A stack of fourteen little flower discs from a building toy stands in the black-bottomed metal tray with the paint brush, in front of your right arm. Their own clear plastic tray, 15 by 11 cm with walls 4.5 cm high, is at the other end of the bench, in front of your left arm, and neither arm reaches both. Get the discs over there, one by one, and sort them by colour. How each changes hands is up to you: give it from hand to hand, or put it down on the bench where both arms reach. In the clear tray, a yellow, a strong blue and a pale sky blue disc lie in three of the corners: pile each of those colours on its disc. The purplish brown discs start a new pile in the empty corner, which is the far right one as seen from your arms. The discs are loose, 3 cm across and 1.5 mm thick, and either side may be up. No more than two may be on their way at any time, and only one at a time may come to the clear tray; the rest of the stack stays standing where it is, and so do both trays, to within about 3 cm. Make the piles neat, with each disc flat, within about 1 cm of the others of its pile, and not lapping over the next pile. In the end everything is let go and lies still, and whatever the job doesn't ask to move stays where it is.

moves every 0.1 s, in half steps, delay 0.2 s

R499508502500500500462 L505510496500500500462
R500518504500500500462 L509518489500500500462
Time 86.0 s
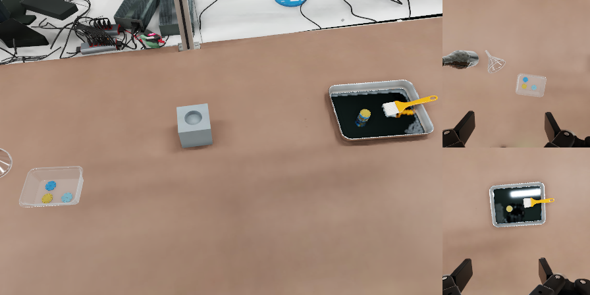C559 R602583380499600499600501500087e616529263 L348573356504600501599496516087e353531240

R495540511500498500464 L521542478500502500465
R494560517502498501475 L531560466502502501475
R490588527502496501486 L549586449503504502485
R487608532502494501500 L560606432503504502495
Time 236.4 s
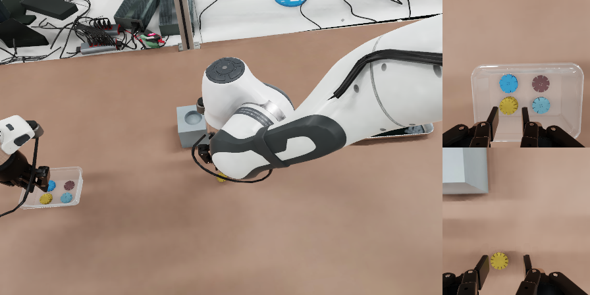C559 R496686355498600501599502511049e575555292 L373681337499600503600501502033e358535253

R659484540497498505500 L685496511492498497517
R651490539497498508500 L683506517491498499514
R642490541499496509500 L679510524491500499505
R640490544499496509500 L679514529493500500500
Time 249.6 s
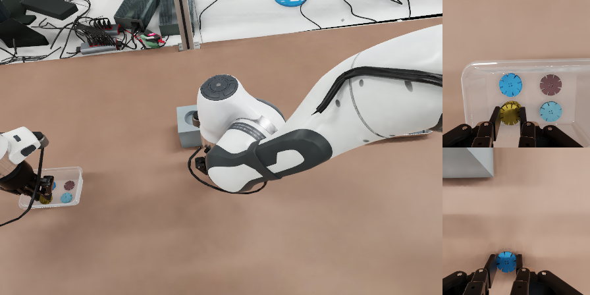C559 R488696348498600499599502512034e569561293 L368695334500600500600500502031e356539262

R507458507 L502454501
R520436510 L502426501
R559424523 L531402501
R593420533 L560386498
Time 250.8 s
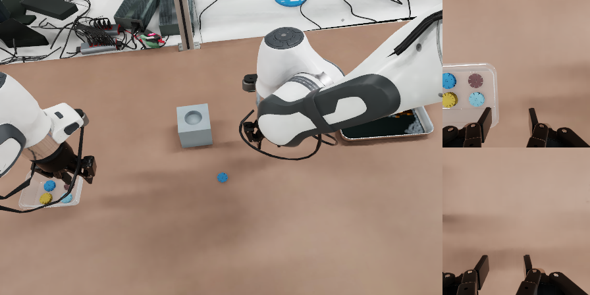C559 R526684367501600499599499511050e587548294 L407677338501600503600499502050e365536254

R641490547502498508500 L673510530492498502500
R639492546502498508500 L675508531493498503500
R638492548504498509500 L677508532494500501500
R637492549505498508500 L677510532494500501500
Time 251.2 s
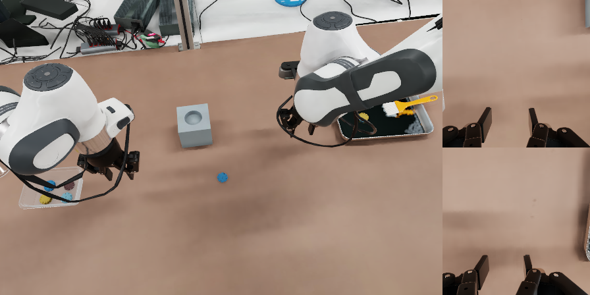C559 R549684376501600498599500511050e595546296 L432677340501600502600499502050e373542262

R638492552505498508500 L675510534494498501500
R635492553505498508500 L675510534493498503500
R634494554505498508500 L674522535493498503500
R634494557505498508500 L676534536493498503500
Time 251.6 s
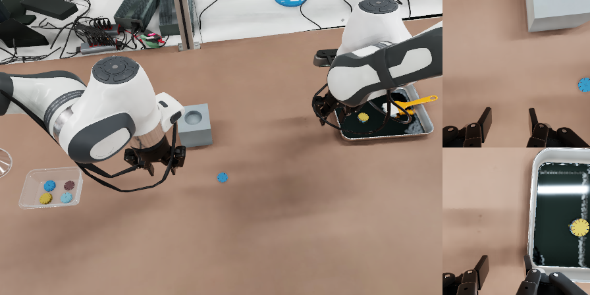C559 R568684384500600497599500511050e601545297 L455677343501600503600499502050e383550268

R613512553505498508500 L649560534494498501500
R594530550505498508500 L622582533
R553552536503498507500 L578594531
R521568527503498507500 L544592528
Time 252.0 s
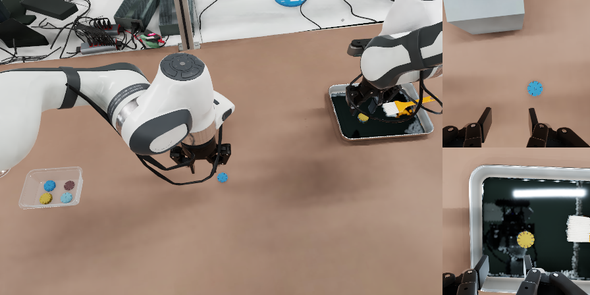C559 R592684392500600498599500511050e608546300 L482682345501600502600499502050e396565275

R499566521506498506500 L520572525
R490556520506498506500 L510550521
R489538517506498506500 L508528517
R488524519506498506500 L506516513
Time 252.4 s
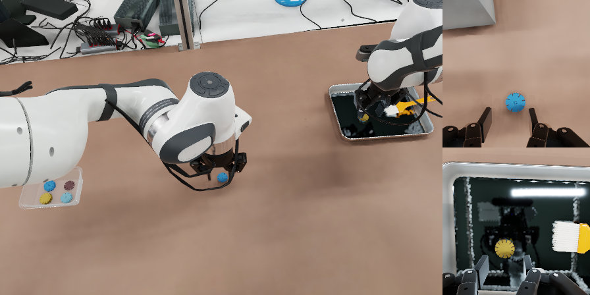C559 R596692393500600497599501511050e610550304 L487694346500600501600500502050e402576278

R488512519507498507500 L505508510
R489506517507498507500 L504504509
R490504515507498507500 L502502508
R490504512506498506500 L502502508
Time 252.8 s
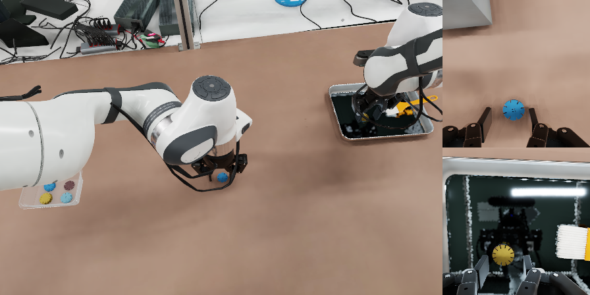C559 R596695394500600497599501512050e609552307 L487697347500600500600500502050e403579279

R490504512506498506500 L503502507
R490504512506500506500 L501502506
R494504510504500505500
R496504507
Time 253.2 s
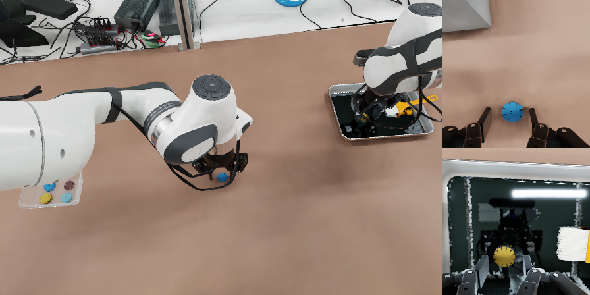C559 R595695395498600498599502512050e609552307 L488697348501600501600499503050e403579279

R498502503
hold
hold
hold
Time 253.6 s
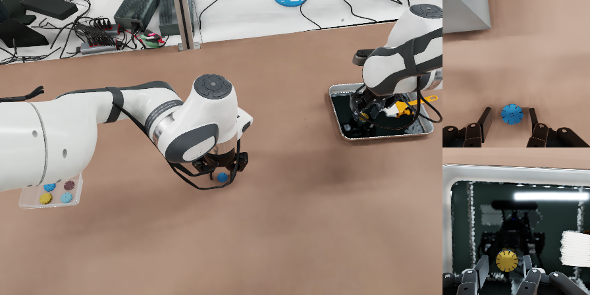C559 R595696395497600499599503512050e609552307 L488697349500600500600500503050e403580280

hold
hold
hold
hold
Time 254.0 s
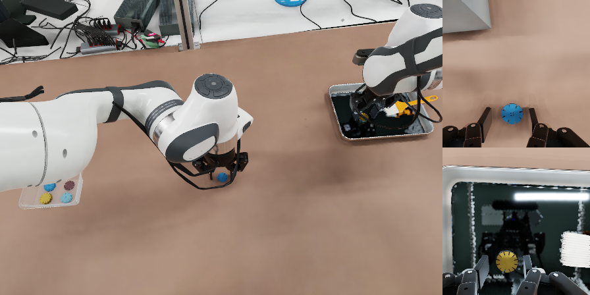C559 R595696396497600499599503512050e609552307 L488697348500600500600500503050e403580280

R501500498500500500490 L501504498
R500502500500500500490 L504506498
R500502500500500500491 L504510498500500500490
L504512498500500500490
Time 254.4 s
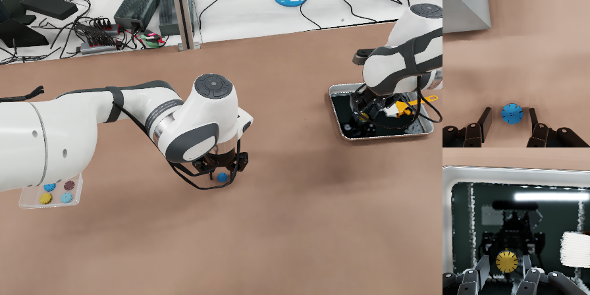C559 R595696396497600499599503512044e609552307 L488697348500600500600500503050e403580280

L503508499500500500492
L503506502
L505502503
L505502503
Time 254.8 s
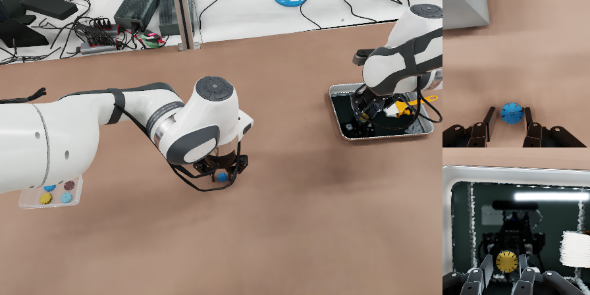C559 R595696396497600499599503512039e609553308 L488698348499600500600501503040e404581280

L503502502
L503502502
hold
hold
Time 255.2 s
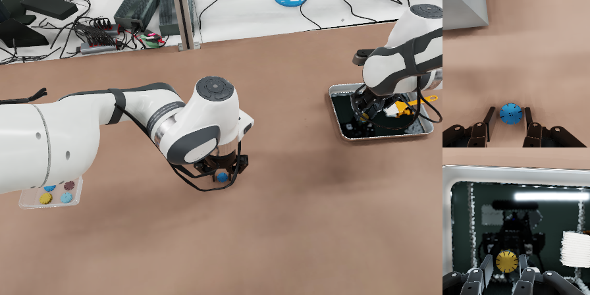C559 R595696395497600499599503512039e609553308 L488698348500600500600500503040e404581280

hold
hold
hold
R500500500500500500489 L500502500500500500484
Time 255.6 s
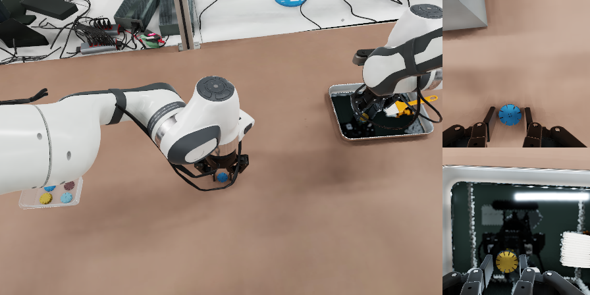C559 R595696396497600499599503512039e609553308 L488698348500600500600500503040e404581280

R500500500500500500489 L500502500500500500484
R500500500500500500491 L498502499500500500486
L497498498
L497498498
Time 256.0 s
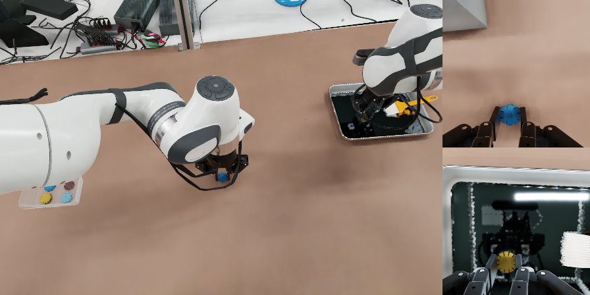C559 R595696396497600499599503512028e609553308 L488698348500600500600500503028e404581280

L497498498
L497498498
L497498498
L497498498
L497498498
L497498498
L497498498
L497498498
L497498498
L498498496
R500490500 L498486496500500500482
R500480500 L497476498
R498454499 L493446496
R496430495 L489422495
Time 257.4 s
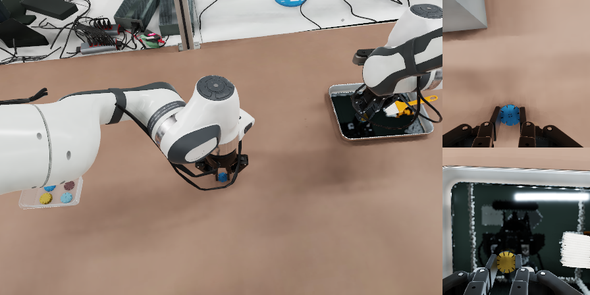C559 R595696396497600499599503512028e609552307 L488698348500600500600500503027e404581279

R462418474 L458400492
R430416450 L425386488
R393438429 L378406484
R370460410495502497500 L342430480
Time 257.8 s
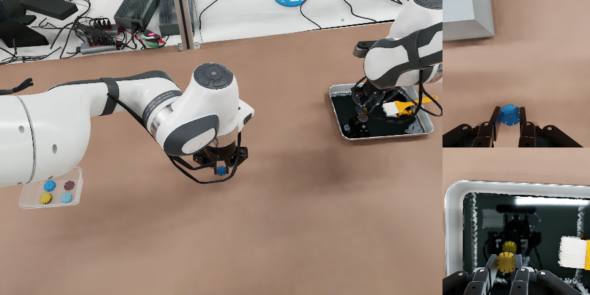C559 R591688398496600502599504513028e608550304 L486686350500600502600500503027e400573278

R364480401493504496500 L323460472
R367488401494504494500 L320480470498504496490
R374490408497504493500 L323490465499504494490
R380488414497504493500 L328492464499504494490
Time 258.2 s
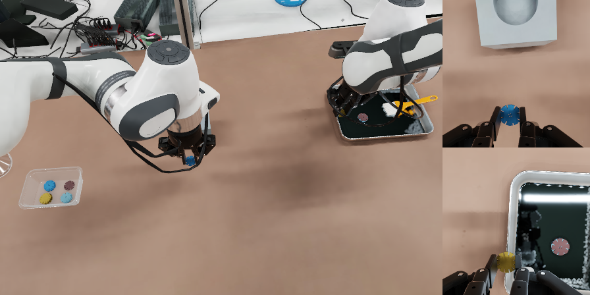C559 R568684388494600500599506514028e603546299 L461678351497600500600503504027e388559274

R382488417500504493500 L332490466502504494490
R382488420500504493500 L336488471502504494490
R381488422502504494500 L336488474503504495490
R379488425503504492500 L337486477503504495490
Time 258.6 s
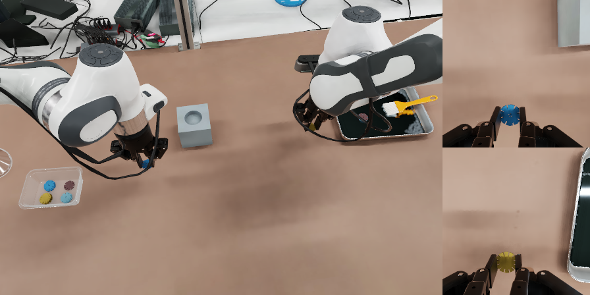C559 R548684378494600499599506514028e597546296 L437679349497600498600503504027e377549270

R378488431503504492500 L339486480503504495490
R374490436503504492500 L340486483504504493490
R372494440502504494500 L340488486506504494490
R374500441500504493500 L341488489506504494490
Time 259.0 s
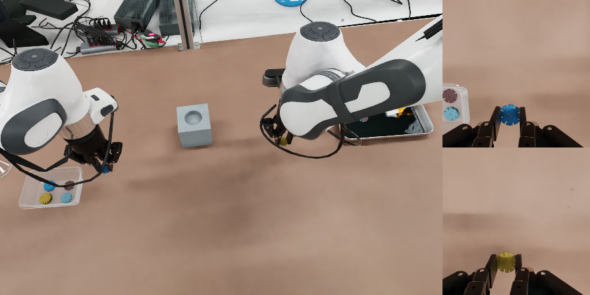C559 R527683366494600499599506514028e590546293 L410679347498600497600502504027e367542264

R374508441499504490500 L343490490507504497490
R373514443499504490500 L343490493507504497490
R386528451499504490500 L376516494507506497490
R401540458499504490500 L407542497505506496490
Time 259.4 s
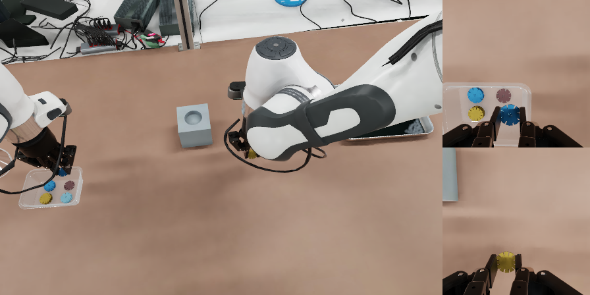C559 R503683355493600499599507514028e581550291 L379679345498600497600502505027e359538259

R433552474500504488500 L457562501505506496490
R458558485502504489500 L491572506505504496490
R481552497502504489500 L510568514505504496490
R495544504502504489500 L515558517504506498490
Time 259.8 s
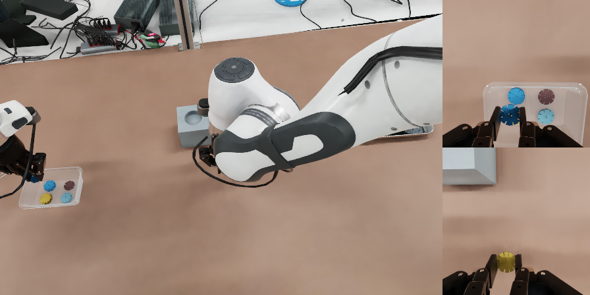C559 R489689348493600498599507514028e574556292 L366685342499600498600501505027e356538259

R501528510503504492500 L511542519504506498490
R504518509504504493500 L509528523504506500490
R505508508504502493500 L508514524504506500490
R506502506506502494500 L507508526504506500490
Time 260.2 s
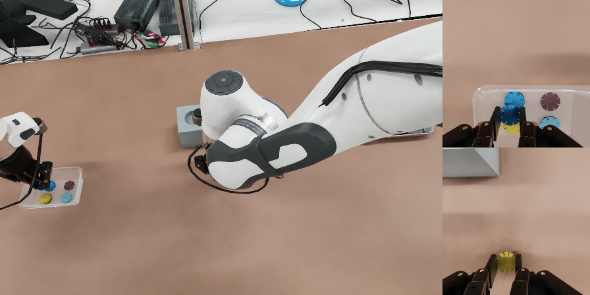C559 R487694348494600497599506513028e571560294 L367692341500600497600500505027e355540263

R506500506506502494500 L507504526504504500490
R507500504506502494500 L507504526504504500490
R507500504506502494500 L508504524504504500490
R507500504506502494500 L508504524504504500490
R507500504504502493500 L508506521504504500490
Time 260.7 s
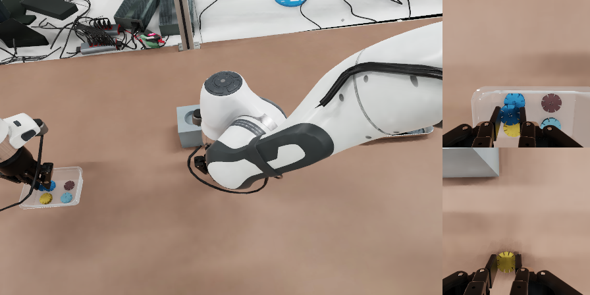C559 R487695348494600497599506513028e570561294 L367692342500600498600500505027e355541264

R504500500503502495500 L506506516
L502506508
L501502503
R504498500
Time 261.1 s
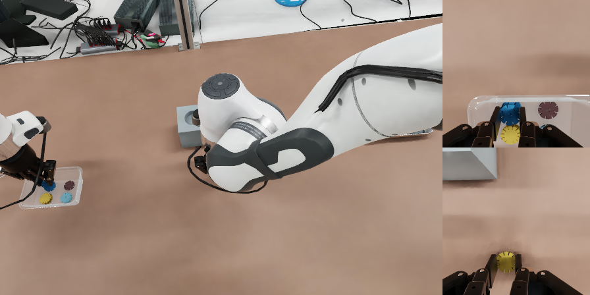C559 R487695348496600500599504513028e570561293 L368693344500600499600500503027e356542265

R504498500
R504498500
hold
hold
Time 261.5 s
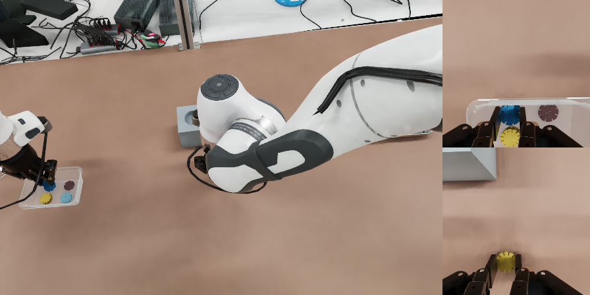C559 R488695349497600500599503512028e569561293 L368693345500600500600500503027e356542266

hold
hold
hold
hold
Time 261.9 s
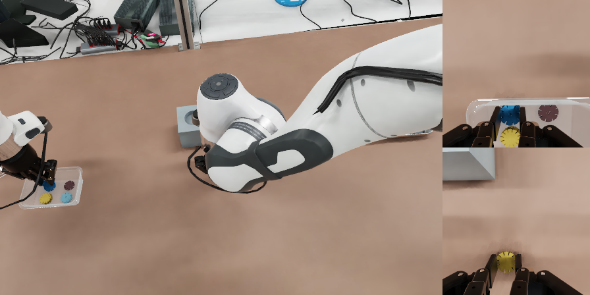C559 R488695349497600500599503512028e569561293 L368693345500600500600500503027e356542266

R498504499 L499502497
R498508499 L500508496
R498510499 L500510496
R498512499 L502512494
R498510499499500502521 L502512494500500500514
R497508501499500502521 L500510496500500500507
R497496501499500502519 L500498496500500500507
R497486501499500502509 L500488496
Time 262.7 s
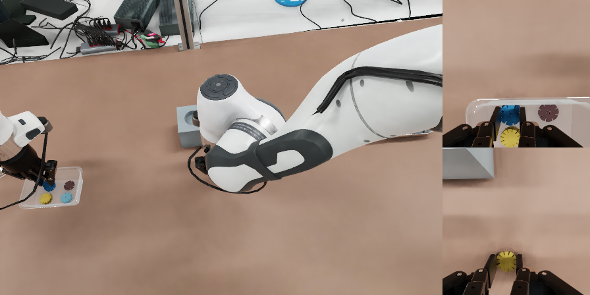C559 R488696348498600499599502512040e569561293 L368694345500600500600500502034e356542266

R508462505 L500458496
R521440508 L500430496
R557428522 L529406492
R591422532 L560392488
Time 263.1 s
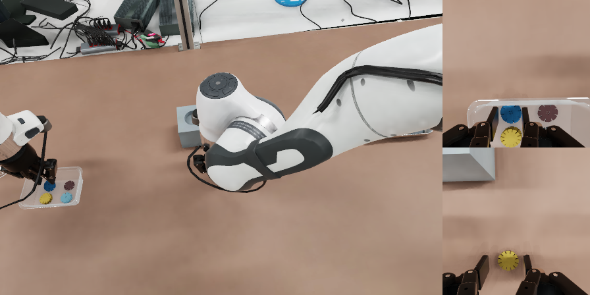C559 R488693350498600500599502512049e571559293 L368691346499600501600501502033e356541264

R627440539 L611418486
R649458541 L649450486495498497500
R659478537 L672480487495496497516
R658488535 L679500491492496497516
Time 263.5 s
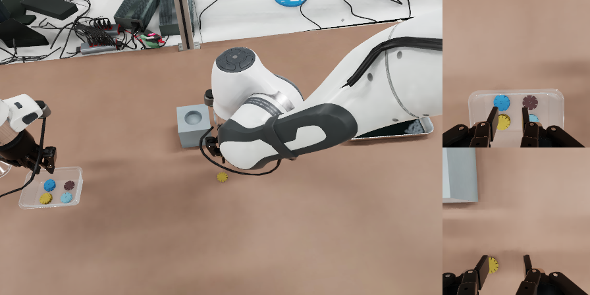C559 R499685358498600501599502511049e577554293 L376679347499600503600501501033e358537257

R653492536498498506500 L676506496491496499514
R648492540500498507500 L672512505491498499500
R644492542502498508500 L669514511493498500500
R643492544502498508500 L669516513493498500500
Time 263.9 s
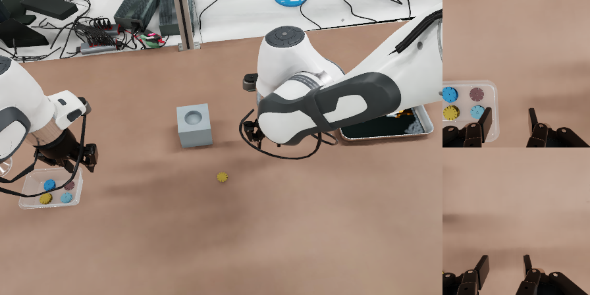C559 R526684368500600498599500511049e587548294 L407675345500600503600500501050e366538258

R642492545502498508500 L669516513492496502500
R641492547504498509500 L671514514493496503500
R639492551505498508500 L673514515493498503500
R639492551505498508500 L675514517494498501500
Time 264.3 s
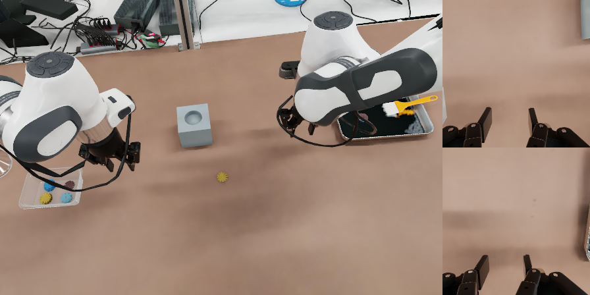C559 R549684377500600498599500511049e595546296 L432675345501600503600499502050e374543264

R636492551505498508500 L675516517494498501500
R635494553505498508500 L675518517494496501500
R636496554505498508500 L673530518493496503500
R635496556505498508500 L673542518493496503500
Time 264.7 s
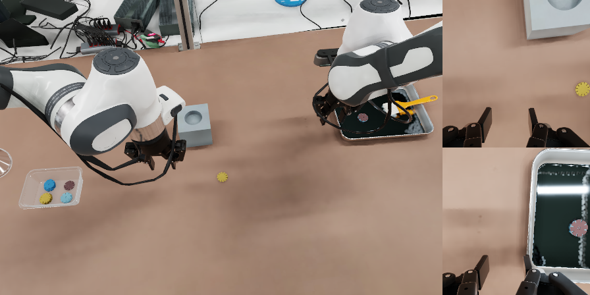C559 R571684386500600498599500511049e603545298 L459675346501600503600499501050e385552269

R614514552505498508500 L646568520493498503500
R592534549503498507500 L619590521493498503500
R551556535503498507500 L576600522494496501500
R519572526503498507500 L542600524494496501500
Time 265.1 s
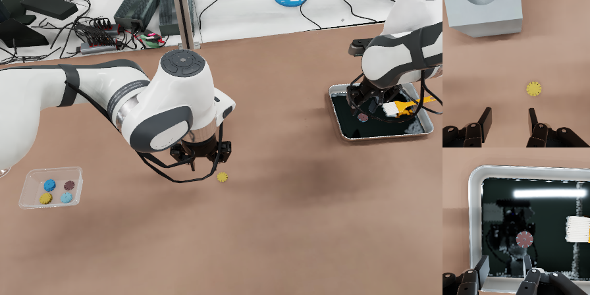C559 R593684392499600498599501511049e609546301 L482680345501600502600499501050e396564274

R496568521506498506500 L519580522494496501500
R490558520506498506500 L509560520
R488540519506498506500 L506540516
R489524517506498506500 L504528512
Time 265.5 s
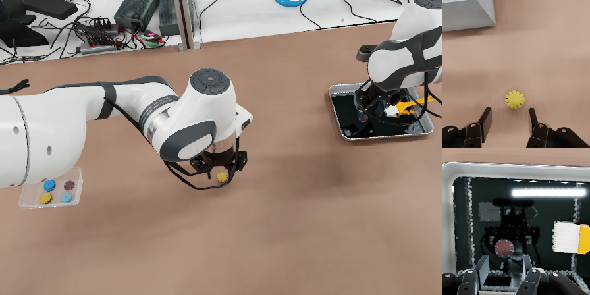C559 R596692393499600497599501511049e610550305 L487692346500600500600500501050e402575278

R489512517506498506500 L505518510
R489506517507498504500 L504512509
R490504515507500504500 L502510508
R490504512506500506500 L501512506
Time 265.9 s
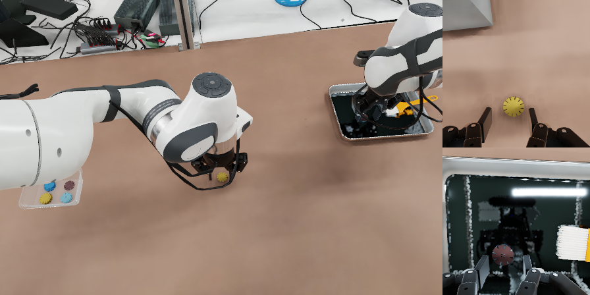C559 R596696394499600497599501512049e610552307 L487695347500600500600500502050e403578279

R490506512506500506500 L501512506
R494506510505498503500 L500512504
R496506507 L501508503
R496504502 L499504502
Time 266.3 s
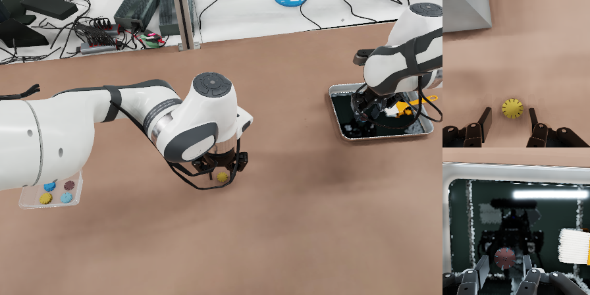C559 R595696395498600498599502512049e610552307 L487696348500600500600500502050e403579279

hold
hold
L498496496
R504498498 L498496496
